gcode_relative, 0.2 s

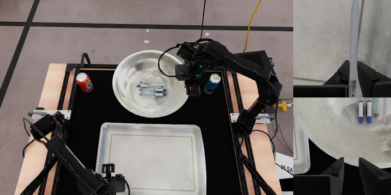R 144 -156 212, -2 22 -98, 100 -1 -2, 18. L -282 157 35, 4 -24 -97, -100 -7 -3, 8. Camera -307 12 1024, 43 1 -90, 2 -100 0

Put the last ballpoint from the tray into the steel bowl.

T1 G91 G1 X0.0 Y0.0 Z0.0 A0.0 B0.0 C0.0 S17.0
T2 G91 G1 X10.8 Y-11.7 Z5.8 A0.3 B0.2 C0.0 S0.0
